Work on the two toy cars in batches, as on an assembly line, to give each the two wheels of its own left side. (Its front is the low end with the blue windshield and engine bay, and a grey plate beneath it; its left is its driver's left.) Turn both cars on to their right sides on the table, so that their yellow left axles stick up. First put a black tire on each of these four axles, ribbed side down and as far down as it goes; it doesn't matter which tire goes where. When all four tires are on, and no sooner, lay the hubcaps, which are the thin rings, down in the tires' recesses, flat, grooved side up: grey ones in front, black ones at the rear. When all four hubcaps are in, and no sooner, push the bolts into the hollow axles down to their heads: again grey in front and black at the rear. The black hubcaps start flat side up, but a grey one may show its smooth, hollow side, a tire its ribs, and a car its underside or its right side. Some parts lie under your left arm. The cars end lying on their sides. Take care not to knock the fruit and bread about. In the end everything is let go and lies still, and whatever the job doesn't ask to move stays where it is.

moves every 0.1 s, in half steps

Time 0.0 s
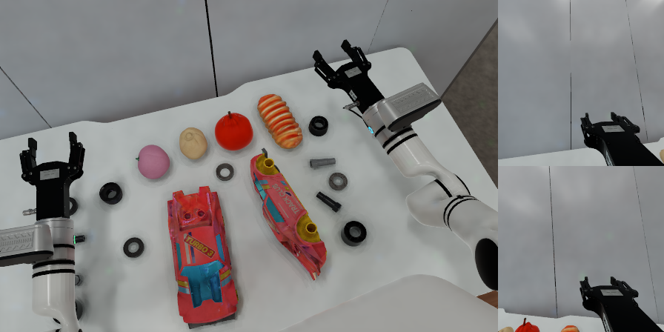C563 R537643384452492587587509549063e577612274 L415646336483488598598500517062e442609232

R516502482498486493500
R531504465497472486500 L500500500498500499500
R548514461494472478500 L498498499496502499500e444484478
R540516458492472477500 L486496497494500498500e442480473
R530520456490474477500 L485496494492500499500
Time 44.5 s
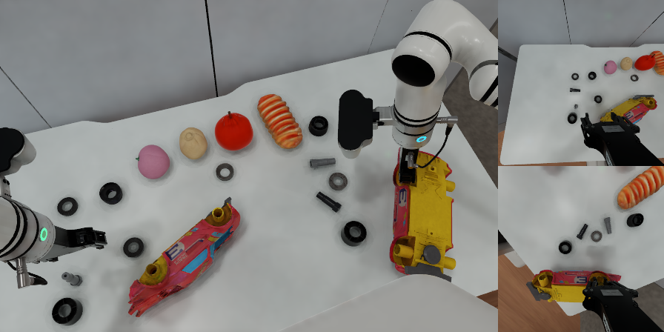C563 R571664327524597500517496598020e592581296 L436647287495598517596500528062e406564233

R488452508503492536490
R467466508503494536490
R456478508503494536490
R442486505502492537490
R438492504502494537490
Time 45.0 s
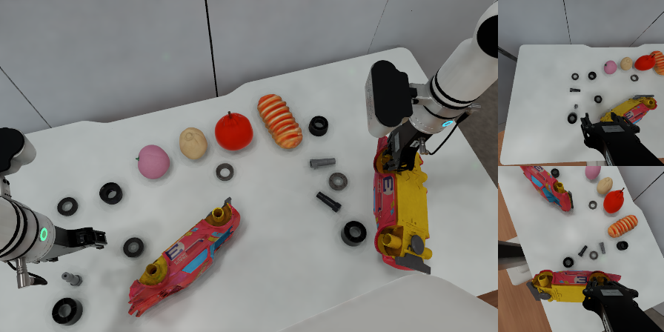C563 R559657329490599504510497599020e605580291 L436647287495598517596500528062e406564233

R437496503501494537490
R433498501500494539490
R429498500500496539490
R428500497498496538490
R454500497498498523490
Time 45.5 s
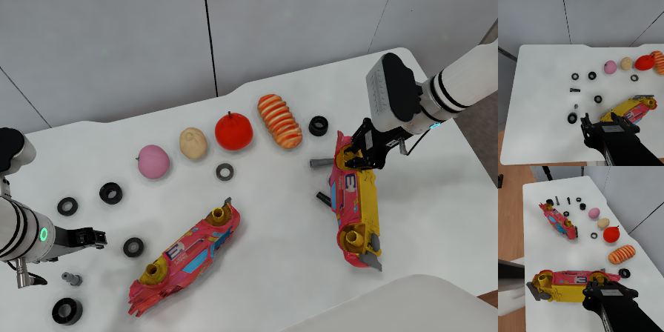C563 R542656330460591503504499600020e608586285 L436647287495598517596500528062e406564233

R454500497498498523490
R434496498500496532490
R449498497499500523490
R450500495498498523490
R434498498500496532490
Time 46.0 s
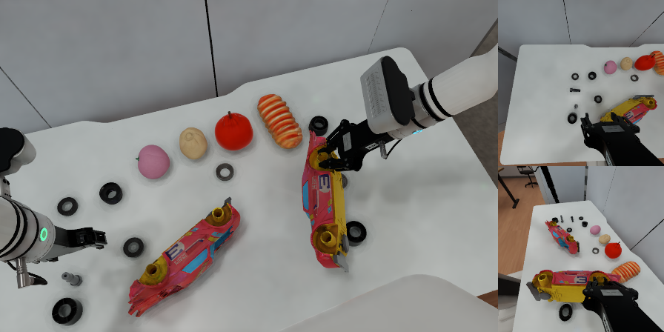C563 R529656330440580501500499600020e605593283 L436647287495598517596500528062e406564233

R446498494499500525490
R452508492497500525490
R450510495499498530490
R455512493496500526490
R472518493497500518490
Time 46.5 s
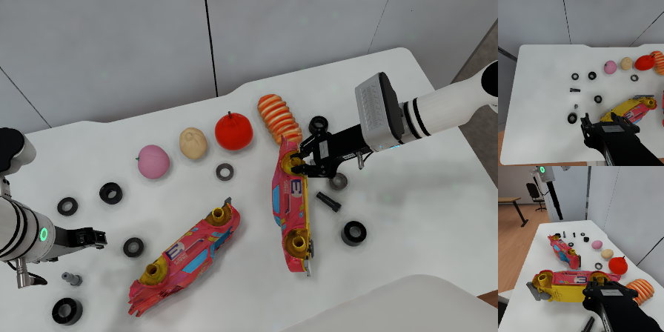C563 R518659328425566500498498600020e600600279 L436647287495598517596500528062e406564233

R484520498497500514490
R490520498497500512490
R490514498497500512490
R491510496496500509490
R492508499497500507490
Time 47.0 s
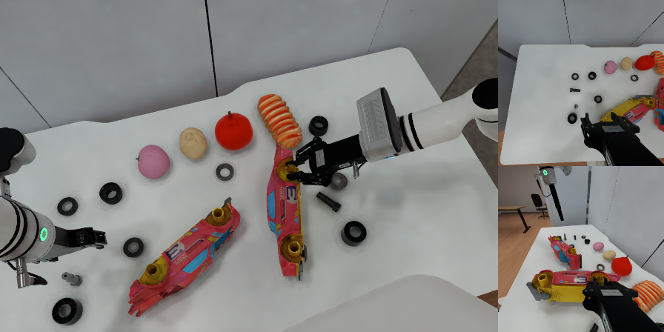C563 R516664328420559498498499600020e596603279 L436647287495598517596500528062e406564233

R489506500499500508490
R490508498499500508490
R493506497499500508490
R494500500
R495496502
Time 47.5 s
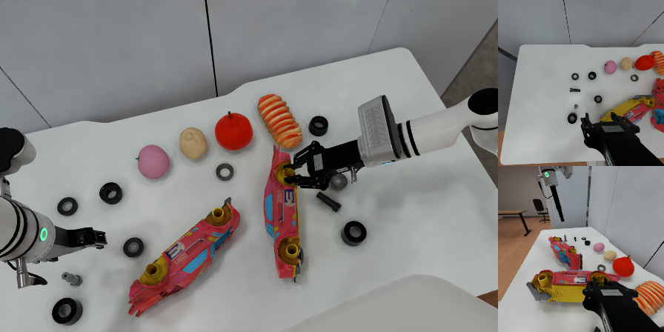C563 R516667327417556498498500600020e594604279 L436647287495598517596500528062e406564233

R495494502
R496494500
R496494500
R497496501
R497496501
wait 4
R500502500
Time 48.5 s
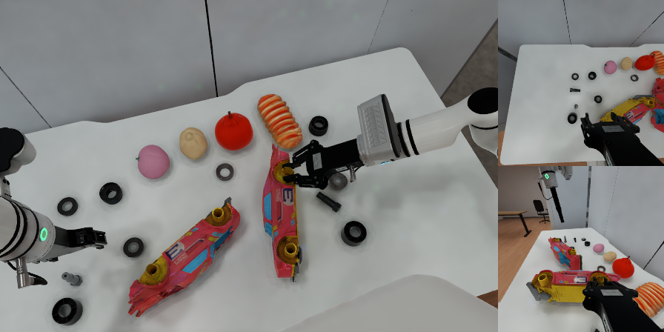C563 R515666328417555498498500600020e594604279 L436647287495598517596500528062e406564233

R500506500
R500508500
R500508500
R502508501
R503510499
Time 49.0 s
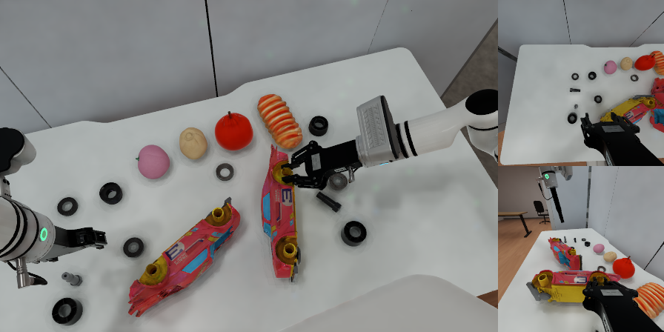C563 R514667328416554498498500600020e593604280 L436647287495598517596500528062e406564233

R500500500
R500500500500500500490
hold
R503504499
R500502500
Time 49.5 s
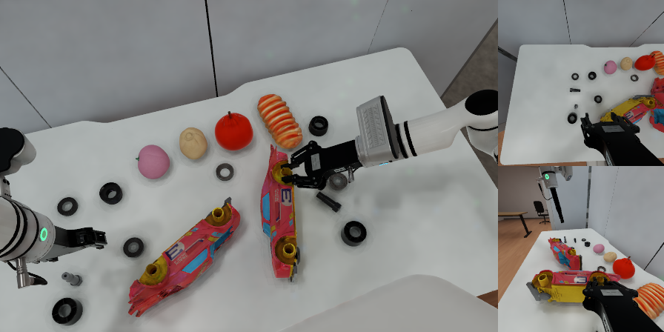C563 R514667328416554498498500600020e593604280 L436647287495598517596500528062e406565232

hold
hold
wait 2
R502500501500500500514 L489524485502500501495
R502500501500500500511 L478546470504500501495
R500502500500500500509 L475552460
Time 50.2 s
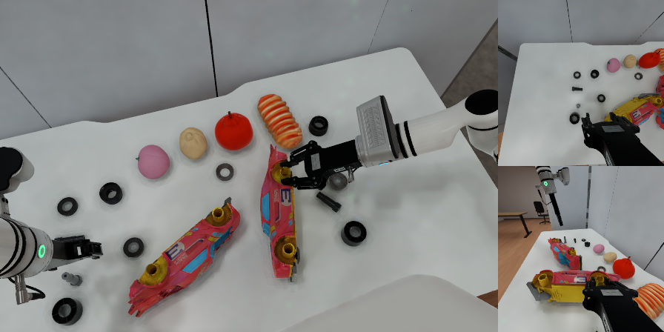C563 R514667328416554498498500600029e592604280 L433652284494598518596500528058e405567227

R501502498 L476552463503498499500
R500500500 L474556462504498500500
L475554460
R506498500 L476552463503500499500
R511494500 L476554463504500500500
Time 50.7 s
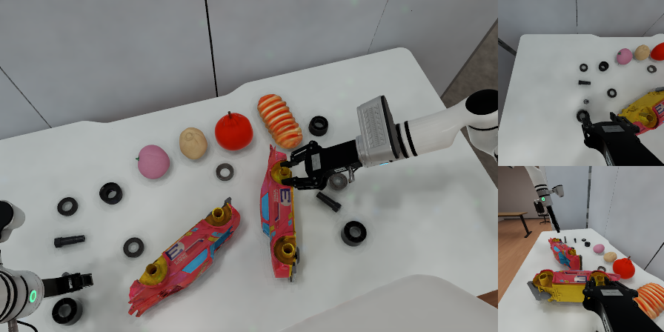C563 R515666328416554498497500600030e593604280 L426665275494597522596500527058e403573214

R513492501 L477552461504498501500
R522482500497504497500 L479552461
R530472499493508491500 L477554461504498500500
R534476501495506490500 L476552463
R528474500491510486500 L488530476
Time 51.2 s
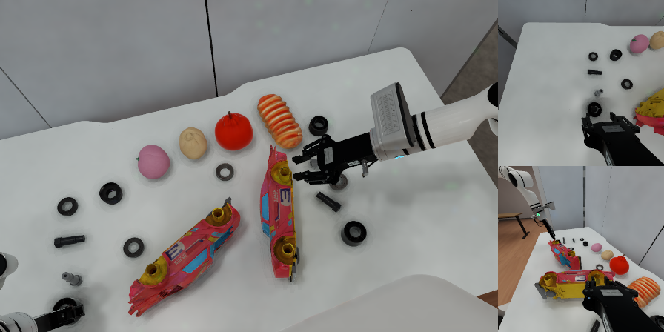C563 R520661327419558499504506600030e600602277 L420678266493597525596500528058e405577202

R525470497484516481500 L498508493
R520466499490516481500
R518474498492514482500
R513480499493510486500
R508488501497504492500
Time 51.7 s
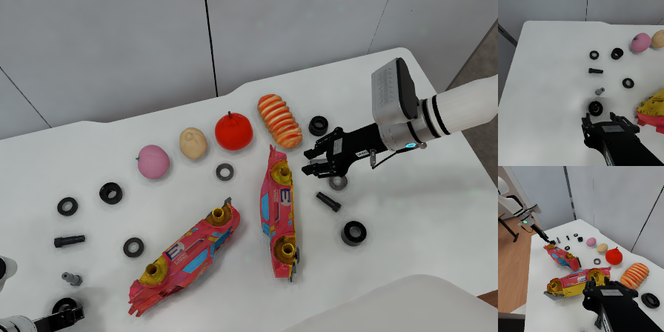C563 R523654327428569502518516597030e607598277 L420678266493597525596500529058e405577201

R506490500498504493500
R505488498497506492500
R505486498497506492500
R505488498497506492500
R505488498497506492500
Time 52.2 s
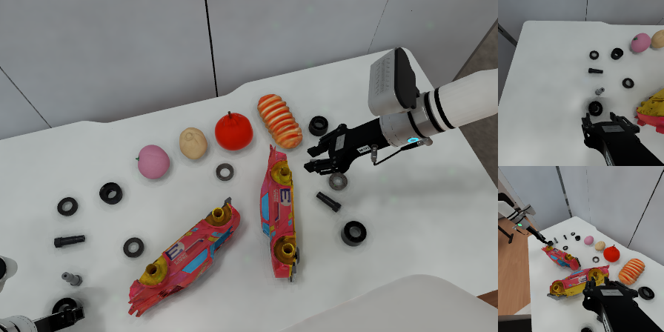C563 R524651326432573504526519595030e608596278 L420678266493597525596500529058e405577201

R504490500497506492500
R504494501
hold
hold
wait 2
L497512507
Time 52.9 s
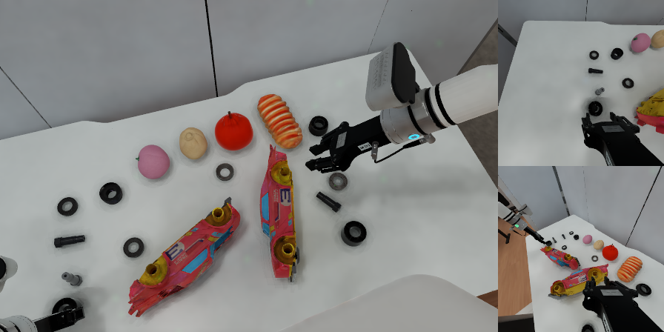C563 R525649327434575504528520594030e609594279 L420679266493597525596499529058e405578201

L494524515
L493524517
L496518516
L498512510
L500512506
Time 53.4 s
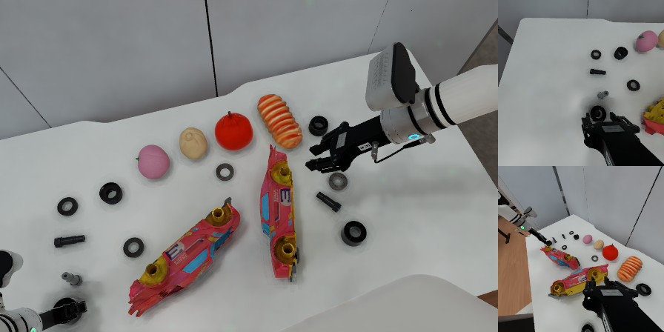C563 R525649327434575504528519594030e609594279 L418684269493597525596499529058e406581204

L500514506
L499514504
L498514506
L499512504
L500506504
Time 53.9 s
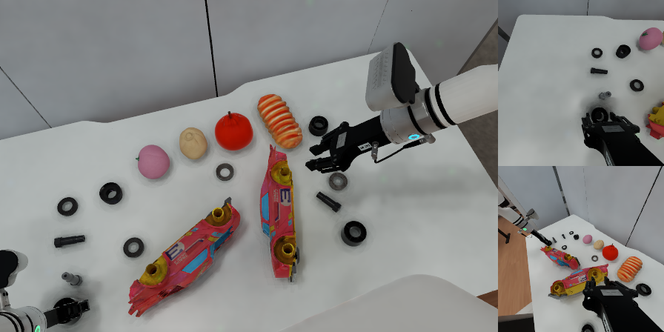C563 R525649327434575504528519594030e609594279 L418687270493597525596499529058e407583205

hold
hold
hold
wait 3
R492488488494504515528 L500500500500502500460
R483474478487510527528 L500500500500502500460
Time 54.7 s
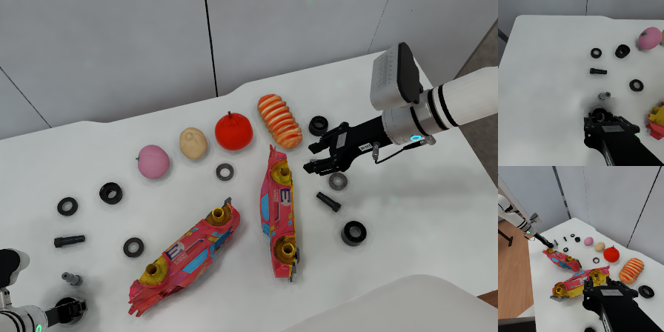C563 R524647325429571504528523593047e609596277 L418687270493597525596499528046e407583205

R481472473479514531517 L498500499500500500460
R481470473479512531500 L498500499500500500460
R484474476483510528500 L498470499503496493460
R487480480484508524500 L498440499506492485490
R486482482485508522500 L493426497506490485490
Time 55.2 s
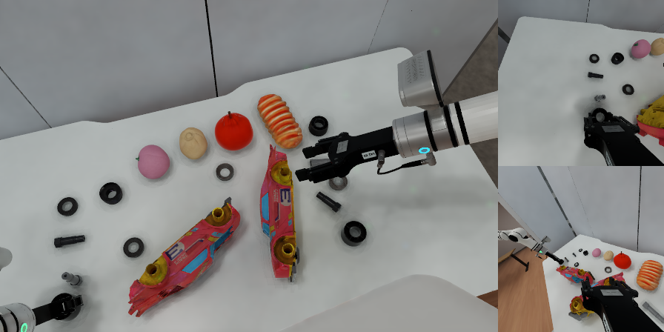C563 R519640319415552501528544586057e610601269 L419679271500596528595491531046e405577203

R492490488490504513500 L492458493503494493490
R492488488490504513500 L497458497502492490490
R488480487486506518500 L507442498500486483490
R488480482484506519500 L500430504503484482490
R488480482486504520500 L503432499501486481490
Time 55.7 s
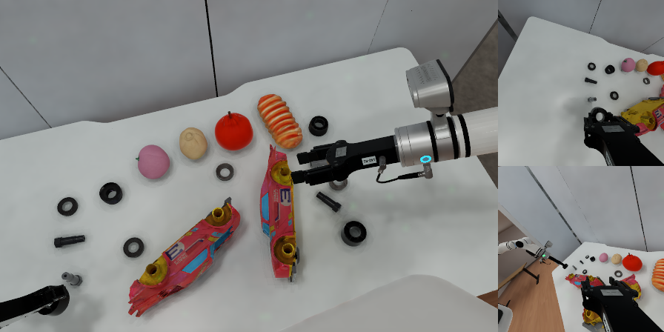C563 R516636315408540499524556579057e609605265 L420664272510595531588477541046e402566198

R487478484485504522500 L504430500498484482490
R487480484483504521500 L506430500498484482490
R493488491489502513500 L503460497500492489490
R493488491490502513500 L509464499498492488490
R488480487486504518500 L522448504498488482490
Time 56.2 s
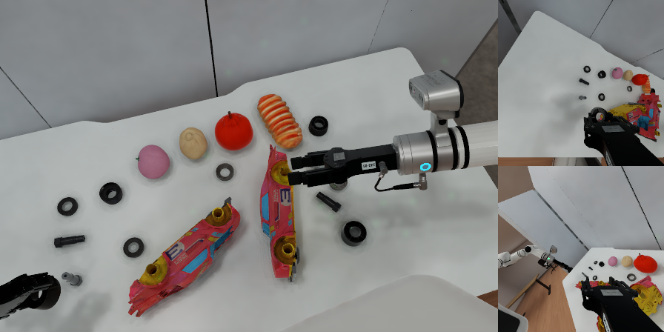C563 R514632312403525497516567572057e606608263 L423649273521592532579465550046e402558196

R485478483483504521500 L523436513501486481490
R487478484483502521500 L534446511499486480490
R487478484483500521500 L544452513499486480490
R487480484484500519500 L550454515499488480490
R484478485483500521500 L552462521500490478490
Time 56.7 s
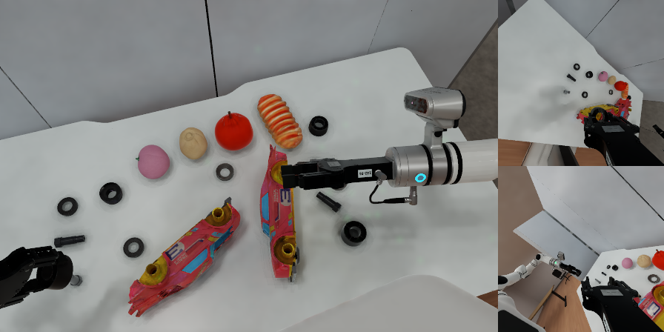C563 R510626307400507495503579561057e602612260 L434636278533587536563451560046e402554196

R485478483482500523500 L560468523501490477490
R486480486484500519500 L558472521502490477490
R481478484484500519500 L562474522502492477490
R476476480484498519500 L566476524502492473490
R478480480487498516500 L560480522502494477490
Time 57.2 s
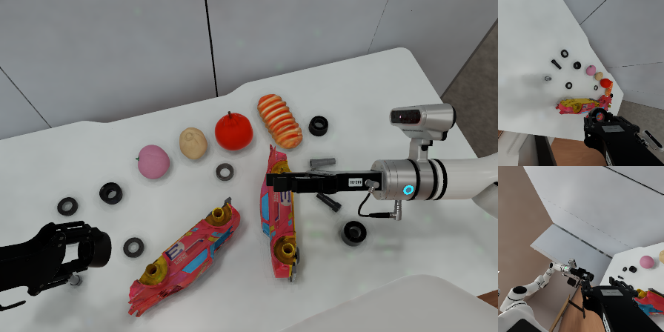C563 R505621303401490494488586550057e597615258 L449629283547578540546439565046e401558198

R488490491492500510500 L560482522501494475490
L566482524503494471490
L553488519501494477490
L555488519501496475490
L566486524503496471490
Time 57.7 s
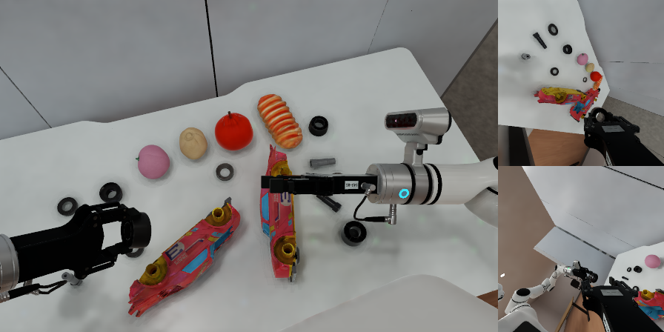C563 R504620302401487494486587548057e596616257 L463626289561566544527430566046e402566200

L554488517501496477490
Re509496504 L554488517501496475490
Re509494504 L564488523502496467490
R503502503 L550492515501498475490
L550490515501500475490
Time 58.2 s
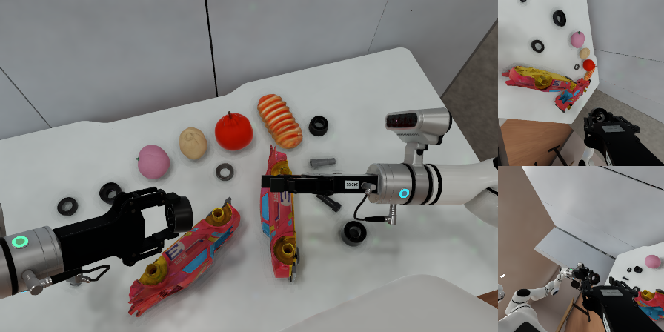C563 R504620302401487494486587548057e596615257 L476624293573550546508426566046e405578203

L560488522501500466490
L547492512499500476490
L543492511500500478490
L546490514501500475490
L549492511499502474490
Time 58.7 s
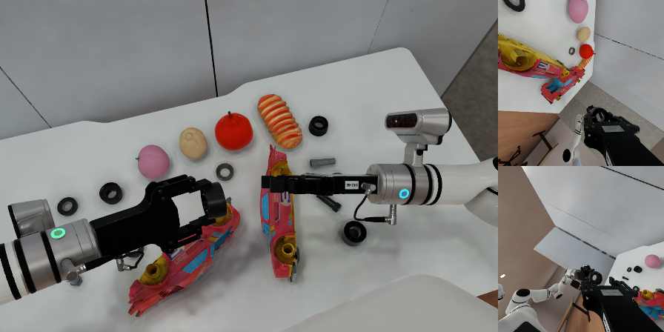C563 R504620302401487494486587548057e597615257 L488622297582532547491426567046e411590206

L541492512499502480490
L533494509500502485490
L528494507501502487490
L522496504500502489490
L518496503499502491490
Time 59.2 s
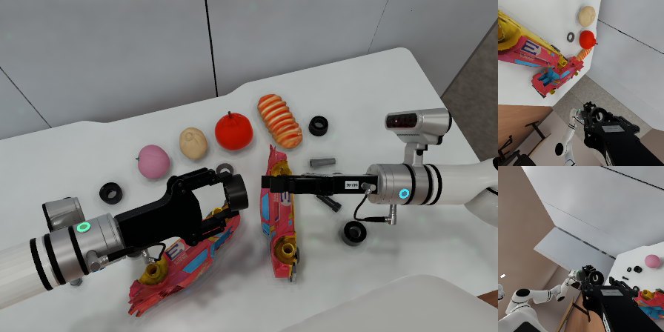C563 R504620302401487494486587548057e597615257 L494621299586523545483428567046e416596209

L517496505499502491490
L517496505501502492490
L518496503501502492490
L514496501500500494490
L508496501
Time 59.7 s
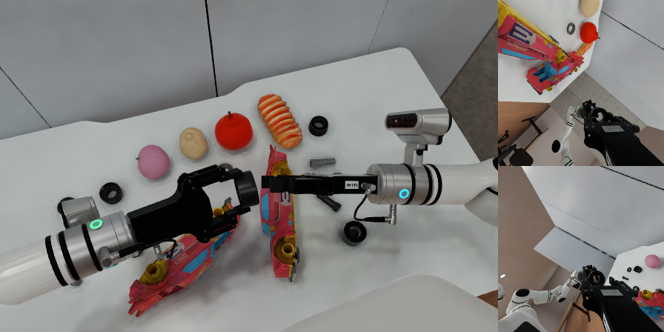C563 R504620302401487494486587548057e597615257 L497621300588518545480429568046e418599211

hold
hold
hold
R490498498
R484498496501500498500
R481498493
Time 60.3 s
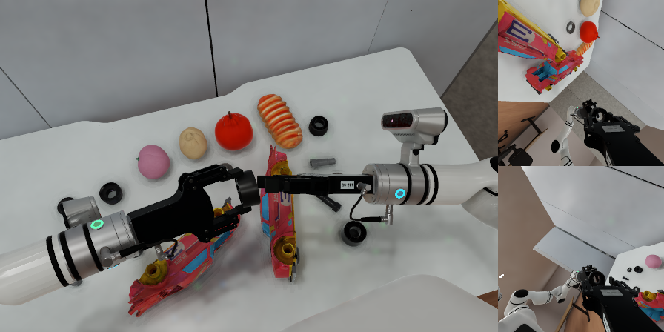C563 R503620302401487494486587548057e596616257 L498620300588517545479429568046e419599211

R485498494
R486500492
R485500494
R485500494
R491498496
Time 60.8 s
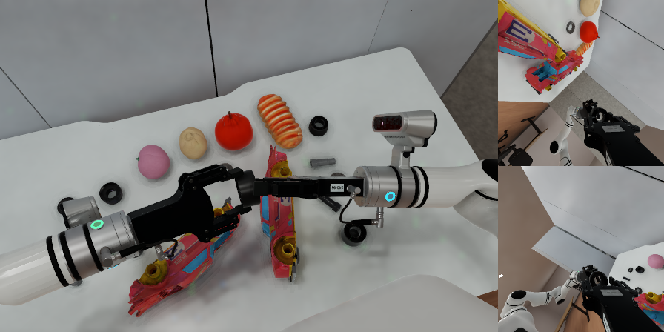C563 R499620301401488494486587548057e595616256 L498620300588517545479429567046e419599211

R495500496
hold
hold
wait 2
R500500500500502500460
R500500500500502500460
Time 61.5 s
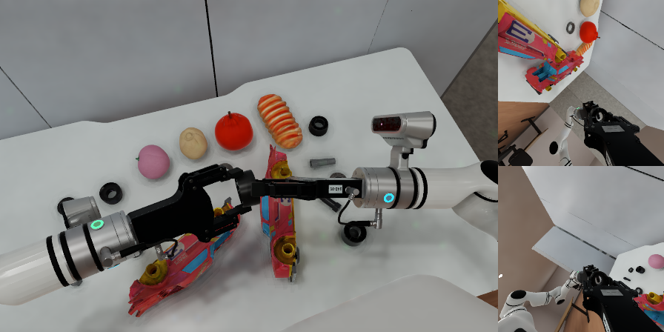C563 R499620300401487495486587548047e595616255 L498621300588517545479429567046e419599211

R500500500500500500460
R500500500500500500460
R500500500500500500460
hold
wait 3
L500500500500500500514
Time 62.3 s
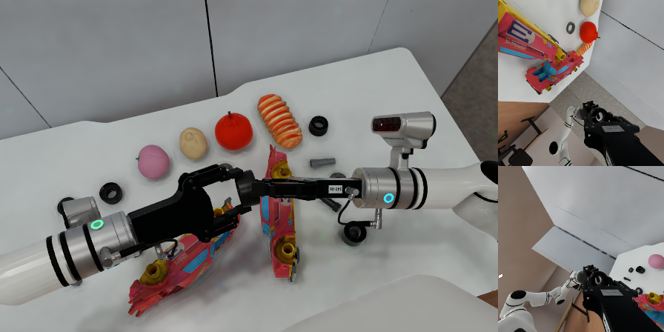C563 R499620300401487495486587548047e595617255 L498621300588517545479429567046e419599211

L500500500500500500512
L500500500500500500510
hold
hold
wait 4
R519514512501506486490 L472516500505500510500
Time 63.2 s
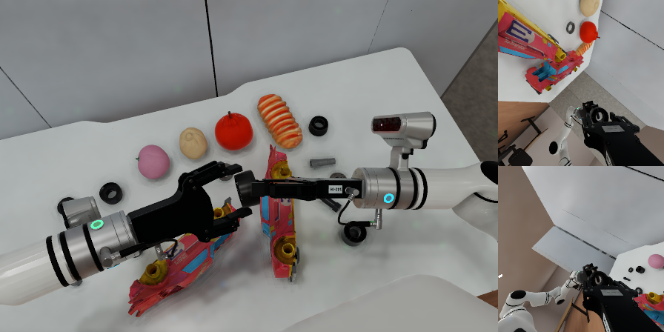C563 R499620301401489495488587548047e596616255 L497621300588518545480428567057e418599210

R537528521503514471490 L445530502507498520500
R532524517504512478490 L454526503504496517500
R521520513502508477490 L462528504506496522500
R518522516497510469490 L455536510510496530500
R522522521499510463490 L447540514512494535500
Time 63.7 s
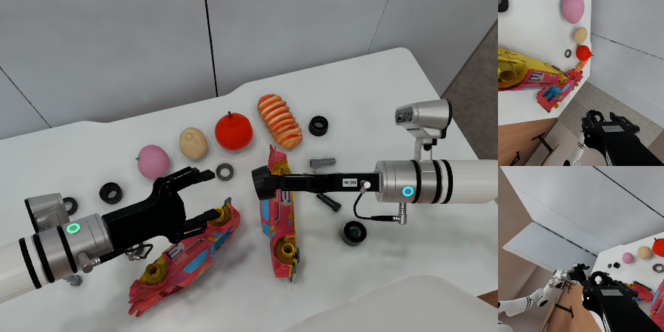C563 R505626305401514505515587546047e606612252 L486628302581532549495420560057e415595209

R522522520498508461490 L452540513511496537500
R520522521501508460490 L452542513509498536500
R518522520505506461490 L449542514509498536500
R519522518505504461490 L451540515509500538500
R519524518507504460490 L453540516509502538500
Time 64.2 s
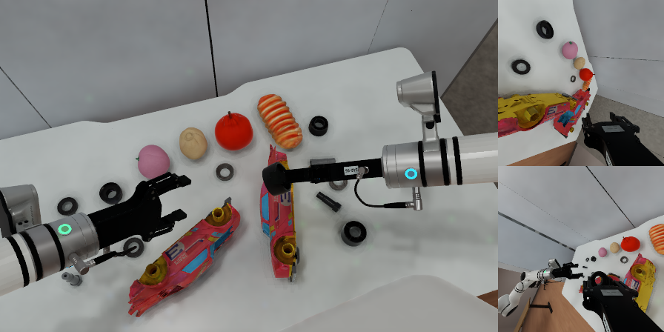C563 R510632310412547511547578541047e616602260 L474639305566552554521418553057e411589209

R518526520512504459490 L451538520509504538500
R516526519511504461490 L452538518507504537500
R511528526513506462490 L452538518507504537500
R508530533515506463490 L452538518507504537500
R505528536517506464490 L452536518507506537500
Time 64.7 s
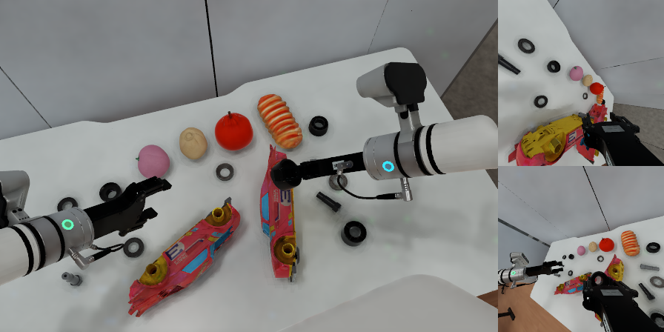C563 R514641316435573522574554541047e613594274 L462650309548568555549427548057e408584213

R502528537518508466490 L452536518505508536500
R500530522518508466490 L453536520502508537500
R503532508517510468490 L451536521502508537500
R507532488519510469490 L453534522502510537500
R512534475519512469490 L454538518501510537500
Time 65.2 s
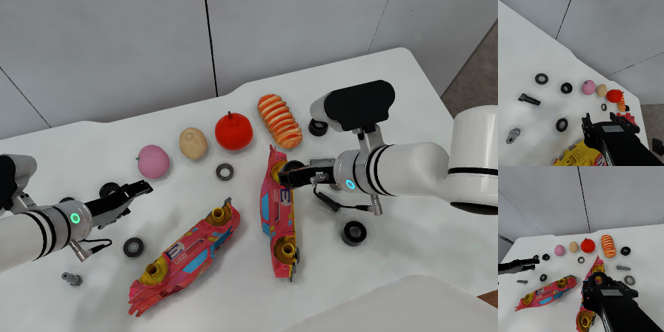C563 R518651319464584540591522536047e598596284 L450661313527580553574447542057e408581221

R507534477514512469490 L458538518499512536500
R504532489512514470490 L460536519497510535500
R499516497509508482490 L460536519495510535500
R493502497 L460538519495512535500
L463534518495510530500
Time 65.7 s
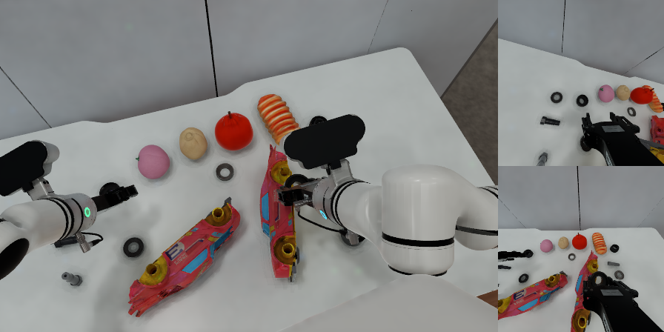C563 R519655316481586548595504530047e584600287 L438671317505588548590475536057e412582231

L472528517494510526500
L478522513494508521500
L490512509498504510500
L491510507499504508500
L485514505496504511500
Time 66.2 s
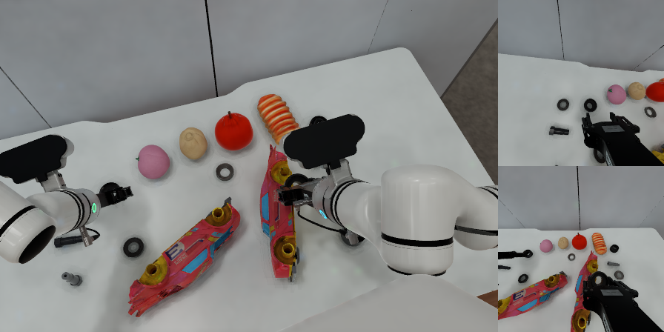C563 R519655317481586548595504530047e583600287 L433676319495589545594490532057e415583238

L487512506496504511500
L491508507499504508500
L490510505499502508500
L490510505497502507500
L491510505497504507500
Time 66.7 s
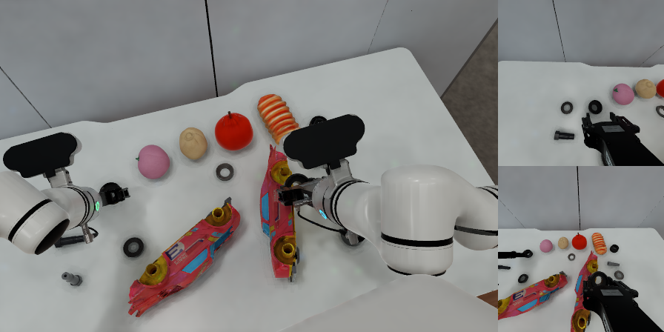C563 R519656317481586548595504530047e583600287 L431679320489590543596498529057e418583241

L492506503498502506500
L497502501
hold
hold
hold
R498502506 L497504503
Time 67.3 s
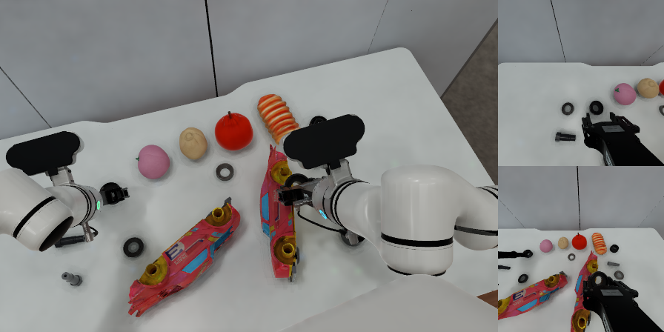C563 R519656317481586548595504530047e583600287 L430679321488590542596500529057e419584242

R496502511499500502490 L497508507
R495500513 L501508509
R499502514 L503508508
R497502514 L503508510
R497502514499500502490 L503508510
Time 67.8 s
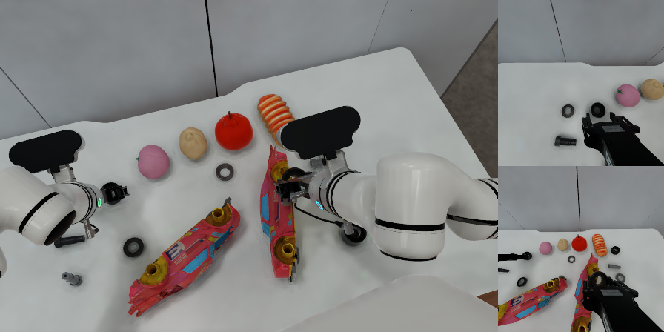C563 R518656320480585548595505530047e584600287 L429681323487590542596500529057e420585243

R495500513 L503506510
R499502514499500502490 L501508509
R496502516 L503508510
R497502514499500502490 L503508508
R497502514 L503508508
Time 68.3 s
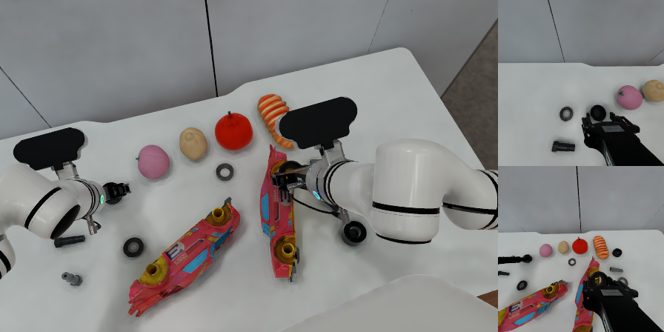C563 R517656324479585548595507530047e585599287 L429683325487590542596500529057e422586245

R498500510 L502506507
R499502508 L502506507
R497504507 L502510507
R496504509 L502514507
R496502509 L502514507
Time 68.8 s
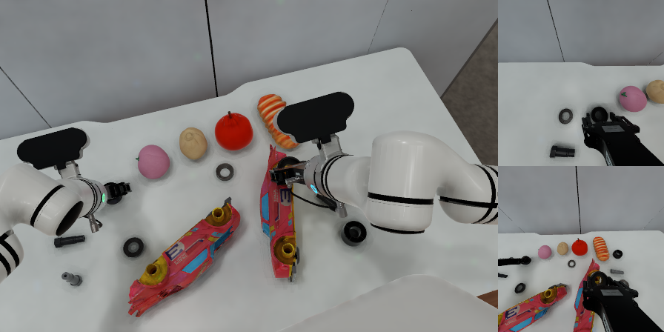C563 R516657326479585548595506530047e585599288 L429686326487590542596500529057e424587246

R497502507 L502510505
R499508504 L503504503
R500512500 L503502503
R501514498
R500510500
